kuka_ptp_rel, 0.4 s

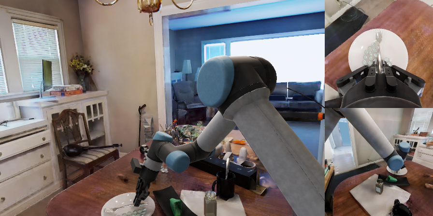R joints -201 -44 93 -146 -66 -73, 728 -30 54, 25 34 -90, 80 -60 0, 14. Camera 134 533 595, 61 -77 -18, -79 -61 -3

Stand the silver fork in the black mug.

PTP_REL {A1 0.02, A2 -0.13, A3 -0.07, A4 0.20, A5 0.00, A6 0.02}
GRIP(0.0)
